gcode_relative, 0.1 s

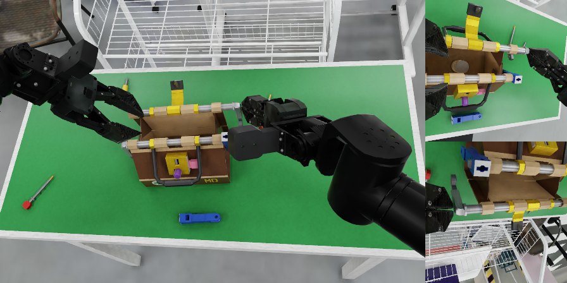R 557 -111 193, 58 56 -59, 72 0 70, 0. L 491 99 234, 1 -56 -83, -99 -9 5, 40. Camera 157 -198 915, 40 19 -90, 10 -98 -16

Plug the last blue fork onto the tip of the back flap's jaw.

T1 G91 G1 X-0.6 Y3.5 Z-0.3
T2 G91 G1 X-12.1 Y-2.9 Z-4.0 A-0.9 B-0.4 C0.5 S40.9
